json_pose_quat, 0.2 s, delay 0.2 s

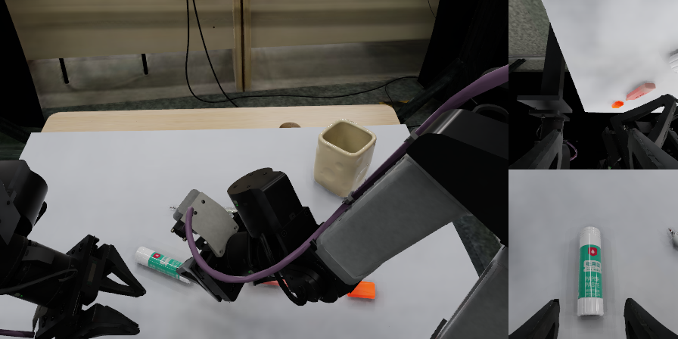R 218 50 62, 36 73 -58, 90 -44 0, 44. L 123 114 99, 0 -70 -71, 100 1 -1, 43. Camera -126 -25 578, 71 -3 -70, -4 -100 0
{"right": {"position": [0.218, 0.050, 0.062], "rotation": [0.242, -0.756, -0.468, -0.388], "gripper": 0.044}, "left": {"position": [0.123, 0.114, 0.099], "rotation": [0.266, 0.651, 0.658, -0.268], "gripper": 0.043}}

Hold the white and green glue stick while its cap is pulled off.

{"right": {"position": [0.219, 0.057, 0.037], "rotation": [0.240, -0.756, -0.473, -0.384]}, "left": {"gripper": 0.044}}
